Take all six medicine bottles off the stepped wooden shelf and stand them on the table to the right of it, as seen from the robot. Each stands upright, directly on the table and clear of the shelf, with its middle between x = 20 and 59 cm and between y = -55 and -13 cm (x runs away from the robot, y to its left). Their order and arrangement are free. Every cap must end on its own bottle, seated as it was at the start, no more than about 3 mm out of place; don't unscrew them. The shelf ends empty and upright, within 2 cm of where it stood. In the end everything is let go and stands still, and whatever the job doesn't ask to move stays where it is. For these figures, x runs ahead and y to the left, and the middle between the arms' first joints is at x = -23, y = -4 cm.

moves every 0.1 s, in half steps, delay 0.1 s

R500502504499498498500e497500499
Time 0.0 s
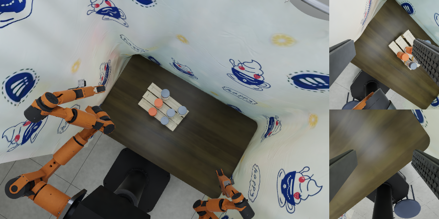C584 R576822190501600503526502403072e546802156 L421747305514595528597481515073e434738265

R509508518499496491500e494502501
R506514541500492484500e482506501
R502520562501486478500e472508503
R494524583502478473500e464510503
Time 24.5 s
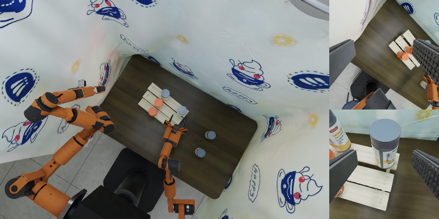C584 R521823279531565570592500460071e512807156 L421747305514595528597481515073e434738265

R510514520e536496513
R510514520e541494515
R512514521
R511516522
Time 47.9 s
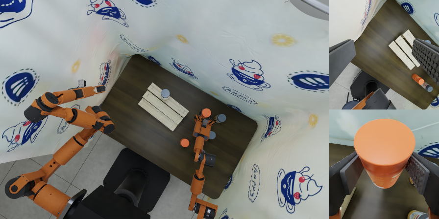C584 R561828287527565572594500465050e539805156 L421747305514595528597481515073e434738265

R500640500e471522466
R495634491e472520468
R494592490e479514477
R497536495e492506491
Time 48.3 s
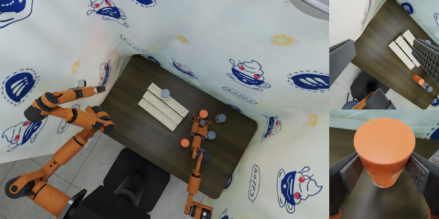C584 R560857286527565571594500465050e534809151 L421747305514595528597481515073e434738265

R497506499
hold
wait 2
R501512502502500499508
R501524502
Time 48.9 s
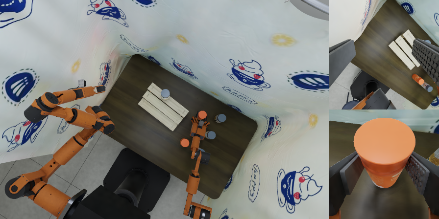C584 R560857287527565571594500465050e533810150 L421747305514595528597481515073e434738265

R500526500
R500518500
R500512500
R500506500500500500523
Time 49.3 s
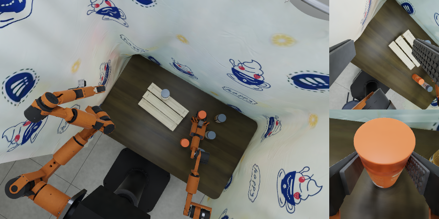C584 R560861287527564572594500465050e533810150 L421747305514595528597481515073e434738265

R500502500498500501523
R500500500500500500518
R499500498500500500505
hold
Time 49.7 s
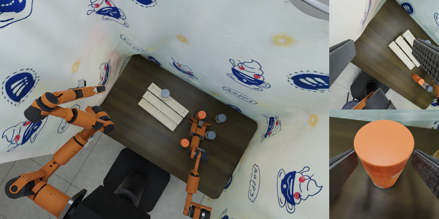C584 R560862287527564572594500465071e533810150 L421747305514595528597481515073e434738265

hold
hold
R499488498
R499476494
R498472492
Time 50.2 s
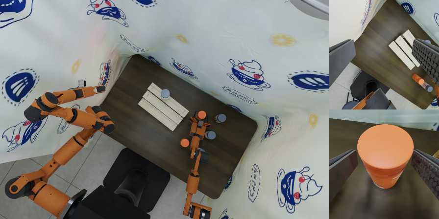C584 R560860287527564572594500465071e533810149 L421747305514595528597481515073e434738265

R498474492
R498474492
R498474492
R499474494
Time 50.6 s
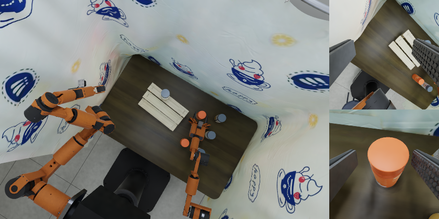C584 R558854286527564572594500465071e533810149 L421747305514595528597481515073e434738265

R499472494
R498472492
R498474492
R498486497
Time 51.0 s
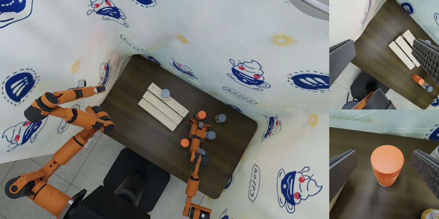C584 R558848284527564572594500465071e533810148 L421747305514595528597481515073e434738265

R499496498
hold
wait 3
R477490512500496500500e490496511
R416466543498482501500e469486537
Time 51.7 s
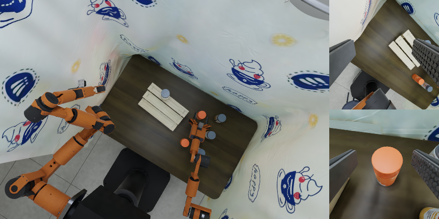C584 R558847284526564572594500465071e531810150 L421747305514595528597481515073e434738265

R345434572497464502500e442472567
R294404583499452503500e423460581
R277392575502448503500e418454577
R301398553504454502500e427456562
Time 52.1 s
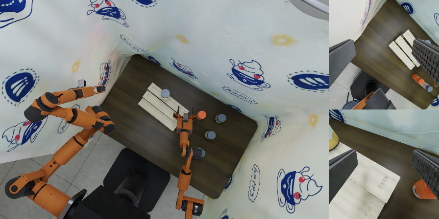C584 R525833297506566575600499493071e521804161 L421747305514595528597481515073e434738265

R369428529504470500500e453470538
R446470511503488501500e480488514
R489494502
hold
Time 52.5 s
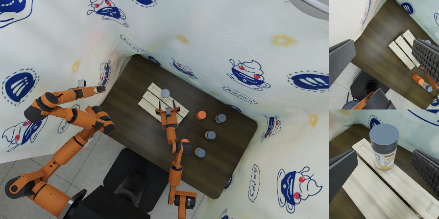C584 R501820303491564577599500511071e512799169 L421747305514595528597481515073e434738265

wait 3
R499508510
R498514520
R497518523e528492516
R498514524e538490517
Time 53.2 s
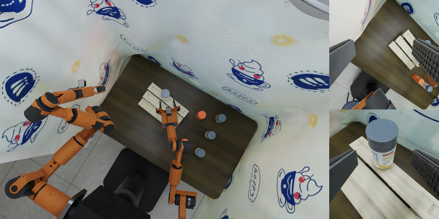C584 R501823305491564576599501511071e513798170 L421747305514595528597481515073e434738265

R500514523
R499514522
R497514523
R498514524e526486520
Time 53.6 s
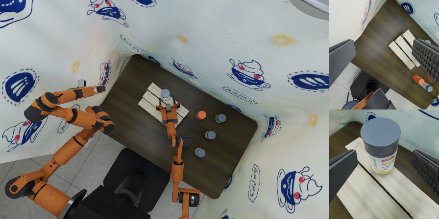C584 R502827310492564576599500511071e517796173 L421747305514595528597481515073e434738265

R497514523e530484519
R497512523
R499514522
R498512520
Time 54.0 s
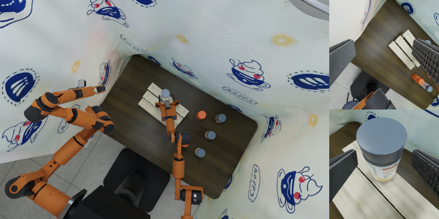C584 R501830314491564576599500511071e520793176 L421747305514595528597481515073e434738265

R498508515
R498504508500500500493e518490510
R499504505500500500493e521492508
R503502505499500498468
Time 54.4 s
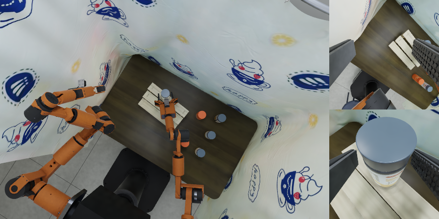C584 R499832317491564576599501511068e521791178 L421747305514595528597481515073e434738265

R501500502500500500473
R500498500500500500483
R500502500500500500489
R500500500500500500489
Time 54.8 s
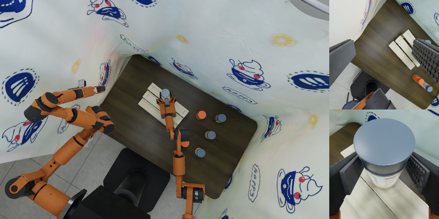C584 R500832317491564576599500511050e522791179 L421747305514595528597481515073e434738265

R500500500500500500489
R495490496
R491480489
R490476487
R490478487
R490478487e515502498
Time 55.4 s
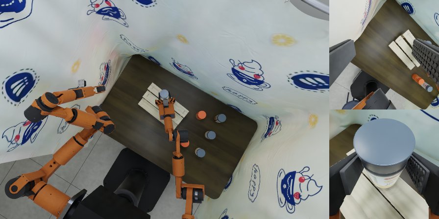C584 R498827316491564576599500512050e522791178 L421747305514595528597481515073e434738265

R490480487e519500500
R497488495
hold
hold
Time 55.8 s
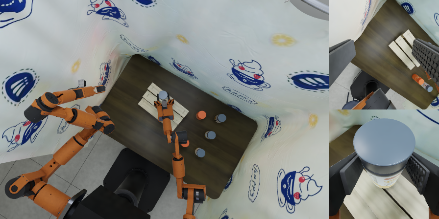C584 R496825313491564576599500512050e524792178 L421747305514595528597481515073e434738265

hold
R508502493500504500490e499506494
R530506475500512500490e497520479
R562510451497524499490e493536460
R598512425497536499490e488546444
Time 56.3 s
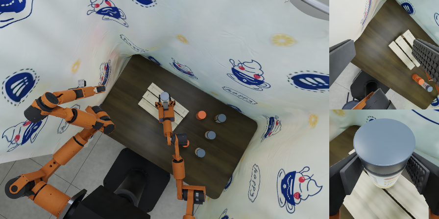C584 R503825309498565576600501502050e523796173 L421747305514595528597481515073e434738265

R629508404497548499490e484554430
R651506382497558499490e480552423
R657500369499560498490e479548422
R648498365501558497490e482542427
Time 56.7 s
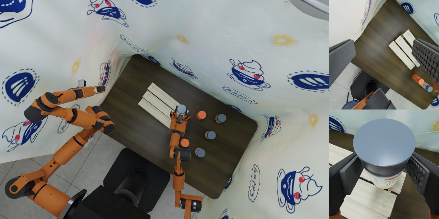C584 R529825289524565572595501468050e520804161 L421747305514595528597481515073e434738265

R618498381502548499490e486530438
R571498423502528499490e491518461
R528500469500510500490e497508483
R505502492
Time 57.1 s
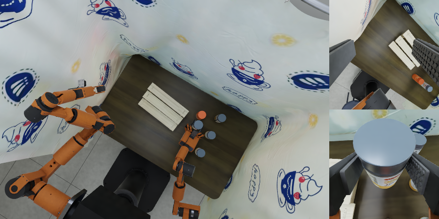C584 R550825269544565562582500442050e518810151 L421747305514595528597481515073e434738265

hold
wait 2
R501536506502502499490e507506489
R500620512e525516464
R500688500e540522446
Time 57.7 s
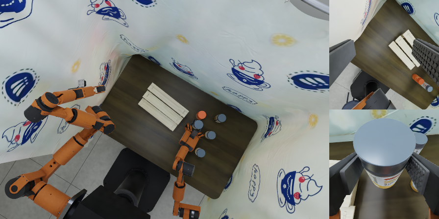C584 R550831270544564563581502441050e519811149 L421747305514595528597481515073e434738265

R502666485e535518453
R503576489e517508478
R502514499
hold
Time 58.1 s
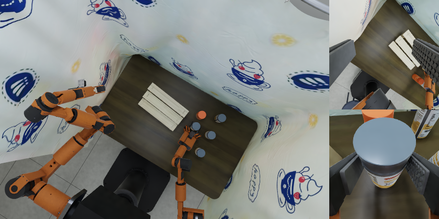C584 R551857268545565562581500441050e525814141 L421747305514595528597481515073e434738265

hold
hold
R500512500500498500508
R500524500
R502528499
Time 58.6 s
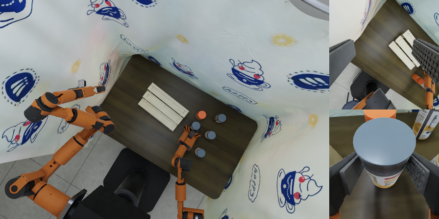C584 R550858269544564563581501442050e525814141 L421747305514595528597481515073e434738265

R499518498
R499510498
R500510500
R500506500500500500523
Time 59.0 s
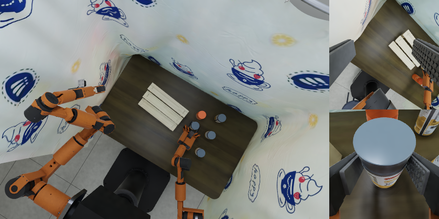C584 R550861269544564563581501442050e525814140 L421747305514595528597481515073e434738265

R500502500500500500523
R500500500500500500518
R500500500498500501505
hold
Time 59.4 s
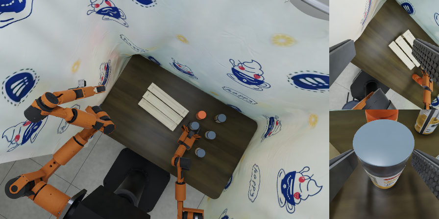C584 R550862269544564563582501442071e525814140 L421747305514595528597481515073e434738265

hold
hold
R499488498
R497476495
R497472495
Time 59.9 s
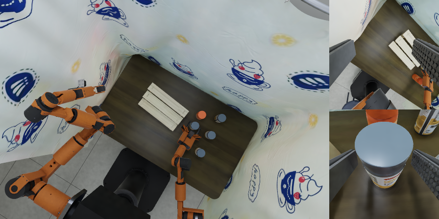C584 R549859269544564563582501442071e525814140 L421747305514595528597481515073e434738265

R497472495
R497474495
R495476496
R495476496
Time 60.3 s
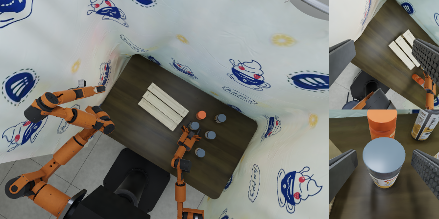C584 R549854268544564563582501442071e525814140 L421747305514595528597481515073e434738265

R497474495
R497472495
R497472495
R497472495
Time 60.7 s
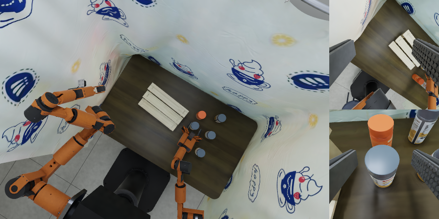C584 R549848266544564562581500442071e525814141 L421747305514595528597481515073e434738265

R497476495
R496488498
hold
hold
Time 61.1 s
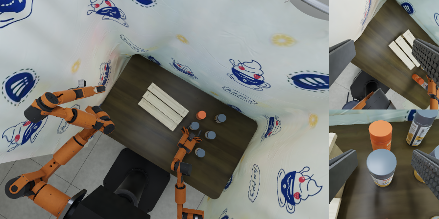C584 R548845266544564562581500442071e524814141 L421747305514595528597481515073e434738265

hold
hold
hold
hold
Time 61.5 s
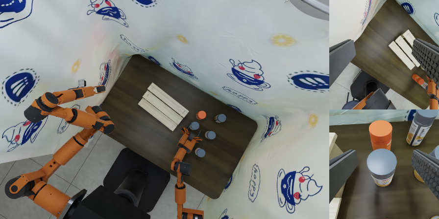C584 R548845266544565562581500442071e524814141 L421747305514595528597481515073e434738265

hold
hold
hold
hold
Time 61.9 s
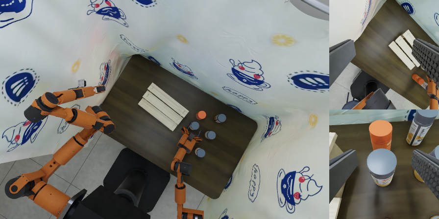C584 R548845265544565562581500442071e524814141 L421747305514595528597481515073e434738265

hold
hold
hold
hold
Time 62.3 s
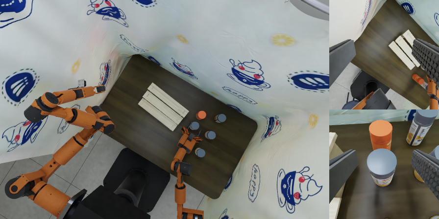C584 R548845265544565562581500442071e524814141 L421747305514595528597481515073e434738265

done
